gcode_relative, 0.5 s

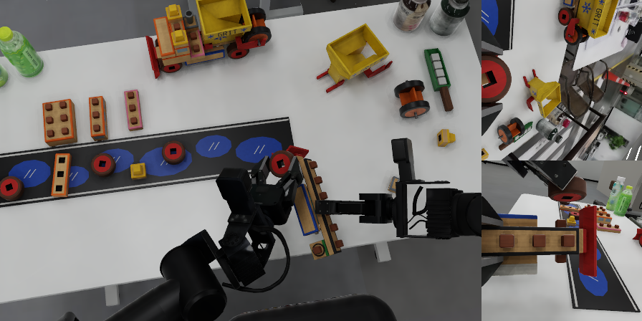R 336 -146 126, 26 84 -47, 12 -51 -85, 31. L 418 -71 180, 80 -48 -36, -31 -84 45, 51. Camera 140 51 1113, 30 -5 -95, -16 -99 0

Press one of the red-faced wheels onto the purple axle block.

T1 G91 G1 X0.0 Y0.0 Z0.0 A0.0 B0.0 C0.0 S0.0
T2 G91 G1 X-2.3 Y-6.6 Z-14.0 A-0.4 B-0.3 C0.1 S10.1
